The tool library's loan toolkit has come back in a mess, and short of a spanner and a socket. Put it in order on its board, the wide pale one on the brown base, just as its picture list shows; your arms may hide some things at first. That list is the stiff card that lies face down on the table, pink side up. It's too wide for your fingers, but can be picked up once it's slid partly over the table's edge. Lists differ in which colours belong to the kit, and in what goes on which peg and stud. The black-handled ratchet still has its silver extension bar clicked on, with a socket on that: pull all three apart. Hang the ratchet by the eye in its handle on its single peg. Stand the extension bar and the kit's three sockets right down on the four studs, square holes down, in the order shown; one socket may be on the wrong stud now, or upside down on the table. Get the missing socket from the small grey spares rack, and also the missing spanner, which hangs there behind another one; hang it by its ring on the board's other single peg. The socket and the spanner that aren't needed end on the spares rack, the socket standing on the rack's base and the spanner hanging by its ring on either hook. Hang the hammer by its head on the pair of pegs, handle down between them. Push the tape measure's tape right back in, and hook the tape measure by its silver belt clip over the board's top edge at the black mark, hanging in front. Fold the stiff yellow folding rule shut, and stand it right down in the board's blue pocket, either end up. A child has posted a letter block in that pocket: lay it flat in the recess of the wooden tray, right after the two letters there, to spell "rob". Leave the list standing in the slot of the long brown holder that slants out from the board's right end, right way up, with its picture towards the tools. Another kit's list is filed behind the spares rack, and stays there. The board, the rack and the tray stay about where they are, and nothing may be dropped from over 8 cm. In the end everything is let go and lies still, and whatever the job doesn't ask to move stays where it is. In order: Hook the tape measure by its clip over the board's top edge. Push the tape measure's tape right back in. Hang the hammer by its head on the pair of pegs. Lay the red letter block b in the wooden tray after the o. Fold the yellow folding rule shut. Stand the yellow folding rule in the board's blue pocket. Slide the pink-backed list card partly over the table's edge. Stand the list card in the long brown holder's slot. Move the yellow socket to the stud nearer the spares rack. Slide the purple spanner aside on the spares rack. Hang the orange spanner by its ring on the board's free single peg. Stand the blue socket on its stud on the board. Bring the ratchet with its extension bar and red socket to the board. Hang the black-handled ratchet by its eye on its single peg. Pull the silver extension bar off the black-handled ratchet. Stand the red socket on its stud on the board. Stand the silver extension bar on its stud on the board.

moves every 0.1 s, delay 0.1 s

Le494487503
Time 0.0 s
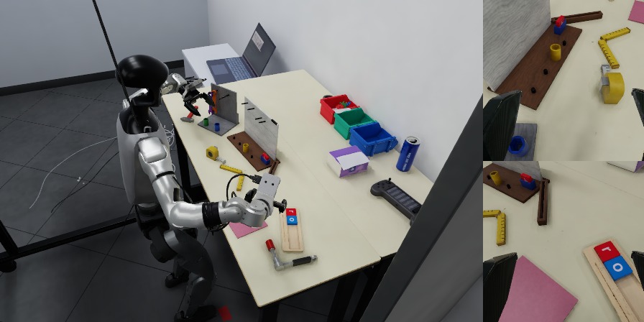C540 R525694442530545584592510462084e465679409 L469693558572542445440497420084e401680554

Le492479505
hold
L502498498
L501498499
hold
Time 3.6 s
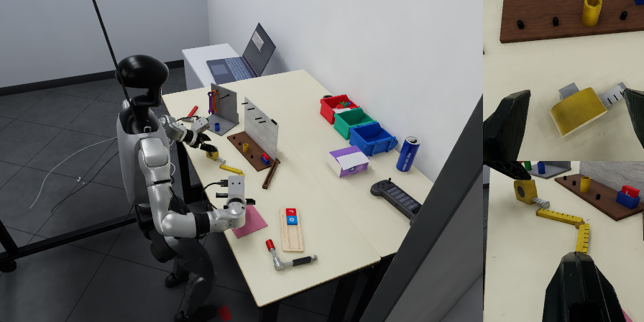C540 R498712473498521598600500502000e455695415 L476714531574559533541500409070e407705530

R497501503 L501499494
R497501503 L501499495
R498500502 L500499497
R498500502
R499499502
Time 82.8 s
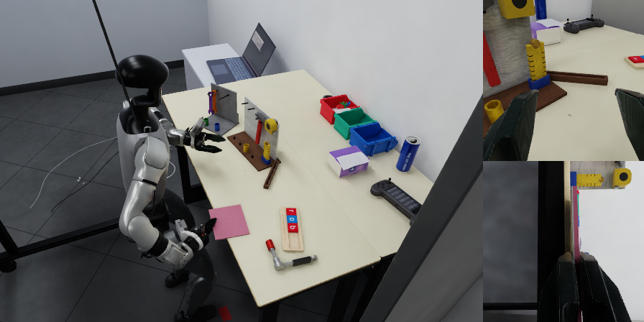C540 R482728448558500582500400500004e432690409 L486700512598507483483499401059e409687552

hold
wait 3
R500493500
R500486500
R502476502501500501497
R506469506502500502497
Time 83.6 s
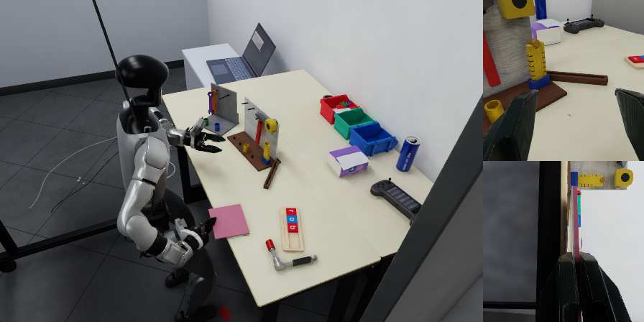C540 R482726448557503582501400502004e431688408 L486700512598507483483499401059e409687552

R517468515503500508497
R527468523504500512497
R536468534505500518497
R541467540506500521497
R544468544506500524497
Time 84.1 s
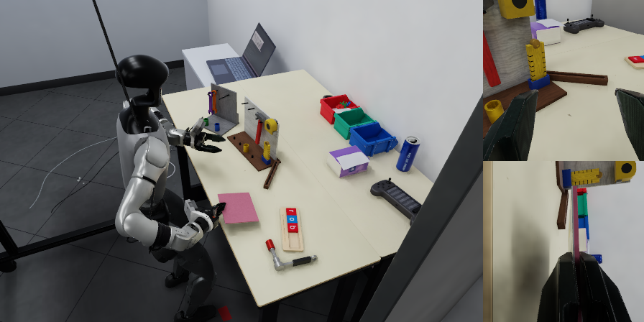C540 R491716457556512582519402502004e434684405 L486700512598507483483499401059e409687552

R545471545505500525497
R544476547504501529497
R543480547502502531497
R541484547500504535497
R539488546498505537497
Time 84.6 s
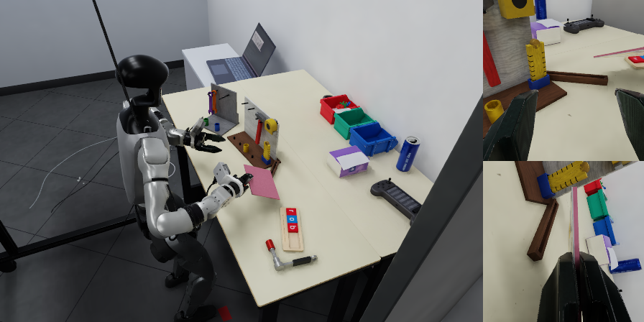C540 R514702480548531582557418498004e457688412 L486700512598507483483499401059e409687552

R535492543496508539497
R531496538494510539497
R526500531493514539497
R522500526492516537497
R516501520491519535497
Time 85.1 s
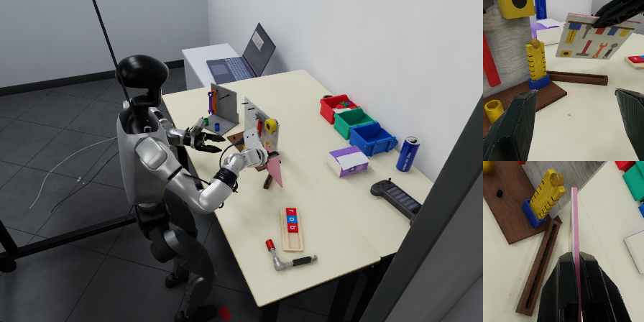C540 R526697497535556575589454493004e480685431 L486700512598507483483499401059e409687552

R513499517491520533497
R508499513492521531497
R506498511492522530497
R504498504494515519497
R503498500497508508497
